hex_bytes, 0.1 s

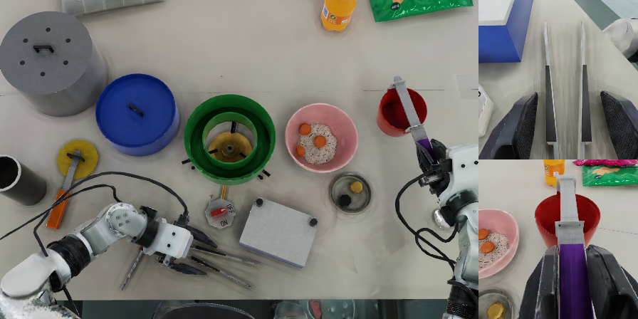R 311 790 260, -24 36 90, 97 -1 26, 20. L -60 911 91, 82 48 -32, -36 0 -93, 46. Camera 923, 0 96 29, 100 0 0

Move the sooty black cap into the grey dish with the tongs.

800800800800800800FFF8187FE7EE8008008006F3
